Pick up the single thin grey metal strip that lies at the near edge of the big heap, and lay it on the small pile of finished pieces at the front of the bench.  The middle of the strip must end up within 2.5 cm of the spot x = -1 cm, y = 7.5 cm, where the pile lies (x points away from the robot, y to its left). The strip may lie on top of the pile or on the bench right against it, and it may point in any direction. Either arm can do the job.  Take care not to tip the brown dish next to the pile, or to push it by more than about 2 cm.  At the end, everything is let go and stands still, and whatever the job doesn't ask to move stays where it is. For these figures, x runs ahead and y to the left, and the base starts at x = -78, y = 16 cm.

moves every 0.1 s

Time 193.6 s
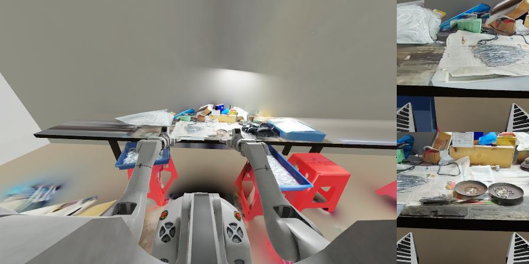C528 R561618440498545589600500502119e553594283 L451617441502545589600500498118e438594285 E500527

B505500498 E498500
B510499499
B515499499
B519499499
B521498499
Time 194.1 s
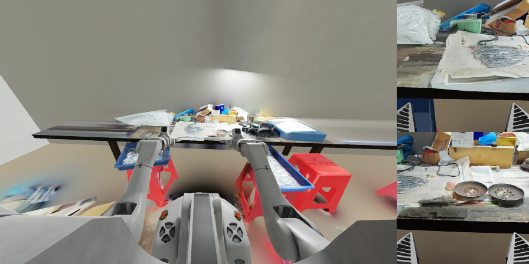C528 R561618440498545589600500502119e553594283 L451617441502545589600500498119e438594284 E500527

B522498498
B522498498
B522498499
B522497499
B522497499
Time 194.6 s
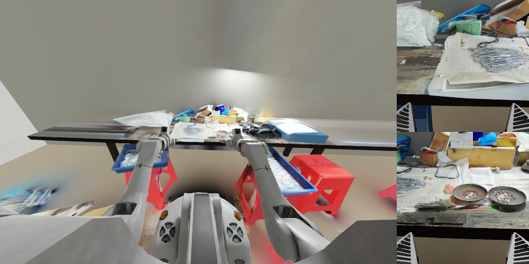C528 R561618440498545589600500502119e553594283 L451617441502545589600500498119e438594284 E500527

B523497499
B523497499
B523497499
B522497499
B522497499
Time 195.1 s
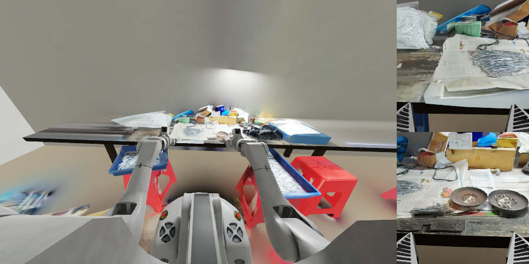C528 R561618440498545589600500502119e553594283 L451617441502545589600500498119e438594284 E500527

B522497499
B522497498
B522497498
B522497499
B522497499
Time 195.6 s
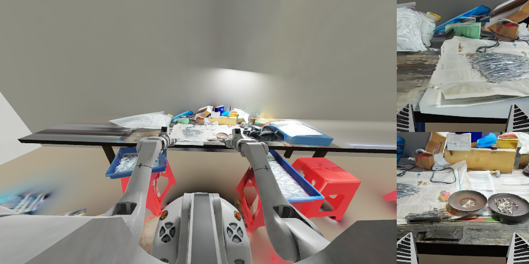C528 R561618440498545589600500502119e553594283 L451617441502545589600500498119e438594284 E500527

B523497499
B523497499
B523497499
B523497499
B522497498
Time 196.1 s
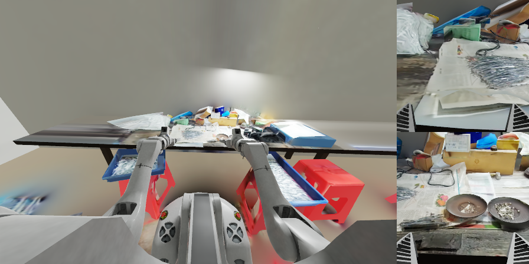C528 R561618440498545589600500502119e553594283 L451617441502545589600500498119e438594284 E500527

B522497498
B522497499
B522498499
B522498499
B522498499
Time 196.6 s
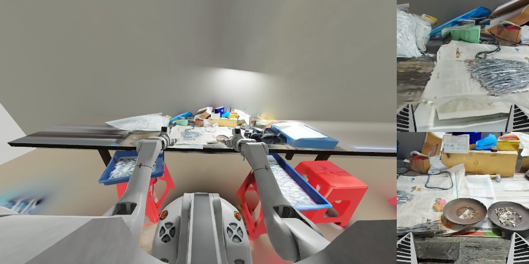C528 R561618440498545589600500502119e553594283 L451617441502545589600500498119e438594284 E500527

B522497499
B522497499
B523497499
B523497499
B523497498
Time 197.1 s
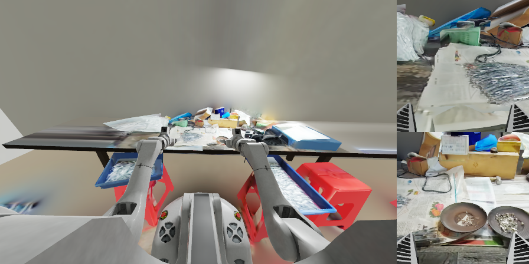C528 R561618440498545589600500502119e553594283 L451617441502545589600500498119e438594284 E500527

B522497499
B522497499
B522497499
B522497499
B522497498
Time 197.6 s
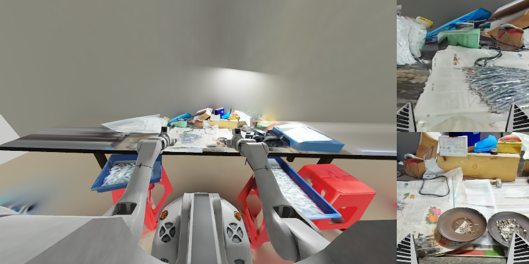C528 R561618440498545589600500502119e553594283 L451617441502545589600500498119e438594284 E500527

B522497498
B522497499
B523497499
B523497499
B523497499
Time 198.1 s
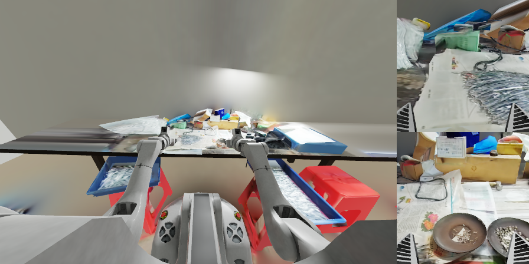C528 R561618440498545589600500502119e553594283 L451617441502545589600500498119e438594284 E500527

B523497499
B522497499
B522497499
B522497499
B522497499
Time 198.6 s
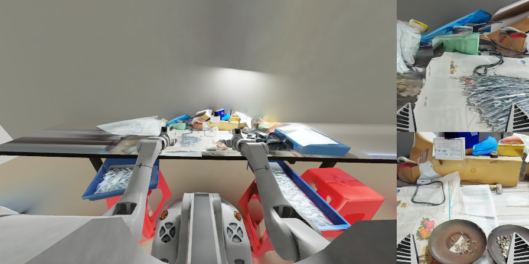C528 R561618440498545589600500502119e553594283 L451617441502545589600500498119e438594284 E500527

B522497498
B522498498
B522498499
B523498499
B523497499
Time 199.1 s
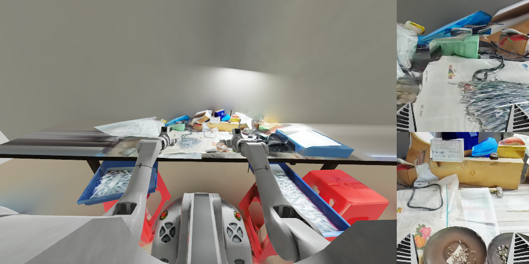C528 R561618440498545589600500502119e553594283 L451617441502545589600500498119e438594284 E500527

B523497499
B522497499
B522497499
B522497499
B522497499
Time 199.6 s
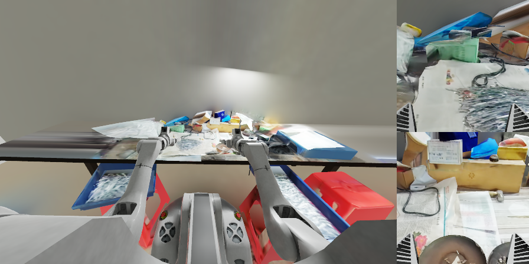C528 R561618440498545589600500502119e553594283 L451617441502545589600500498119e438594284 E500527

B522497499
B522497499
B522497498
B522497498
B523497499
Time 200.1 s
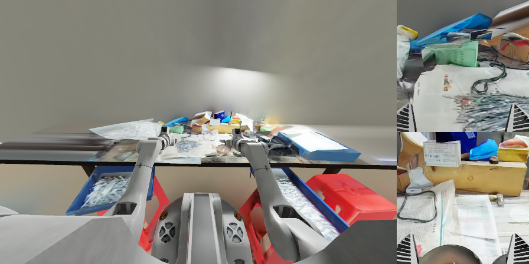C528 R561618440498545589600500502119e553594283 L451617441502545589600500498119e438594284 E500527

B523497499
B523497499
B523497499
B522497499
B522497499
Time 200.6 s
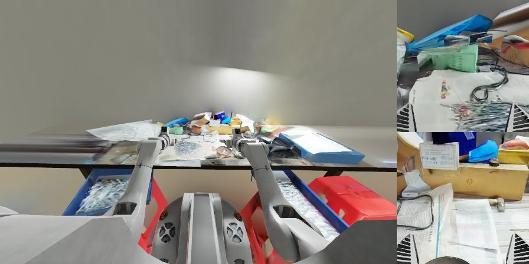C528 R561618440498545589600500502119e553594283 L451617441502545589600500498119e438594284 E500527

B522498499
B522498499
B522498499
B522497498
B522497498
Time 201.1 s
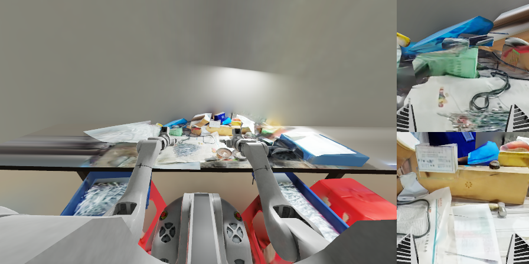C528 R561618440498545589600500502119e553594283 L451617441502545589600500498119e438594284 E500527

B522497499
B523497499
B523497499
B523497499
B523497499
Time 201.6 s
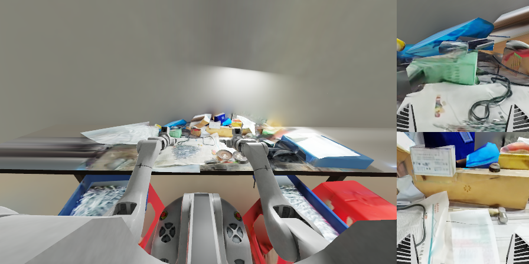C528 R561618440498545589600500502119e553594283 L451617441502545589600500498119e438594284 E500527

B522497499
B522497499
B522497499
B522497499
B522497498
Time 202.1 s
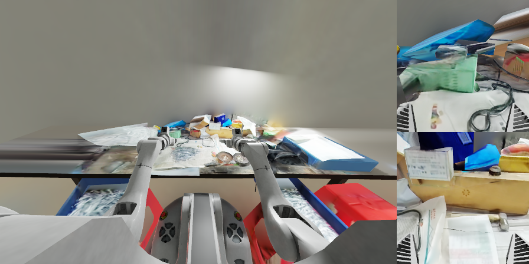C528 R561618440498545589600500502119e553594283 L451617441502545589600500498119e438594284 E500527

B522497498
B522497499
B523497499
B523498499
B523498499
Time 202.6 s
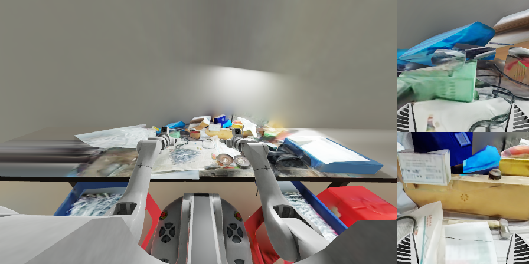C528 R561618440498545589600500502119e553594283 L451617441502545589600500498119e438594284 E500527

B523498499
B522497499
B522497499
B522497499
B522497498
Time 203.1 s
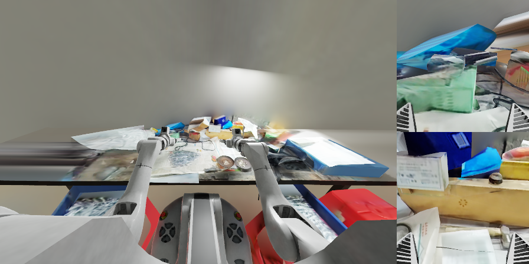C528 R561618440498545589600500502119e553594283 L451617441502545589600500498119e438594284 E500527

B522497499
B522497499
B522497499
B522497499
B523497499
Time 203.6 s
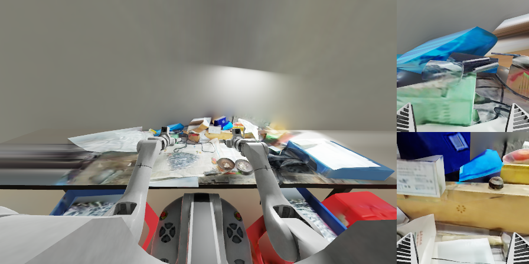C528 R561618440498545589600500502119e553594283 L451617441502545589600500498119e438594284 E500527

B523497498
B523497498
B523497499
B522497499
B522498499
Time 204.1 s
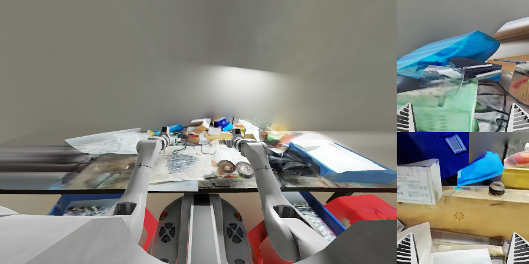C528 R561618440498545589600500502119e553594283 L450617441501545589600500499119e438594284 E500527

L502501501 B523497498
L502501501 B520498498
L502502501 B523497498
L502502501 B524497498
L503506501 B524497498
